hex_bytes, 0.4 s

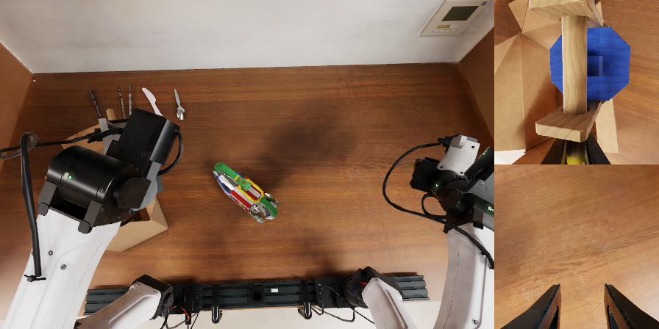R 426 587 228, 20 71 67, 96 1 -29, 30. L -231 479 166, -46 81 37, 87 34 35, 12. Camera 793, 0 93 36, 100 0 0

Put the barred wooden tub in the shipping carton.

800800800800800800ADA74953B8BD89D73D6ECFFF
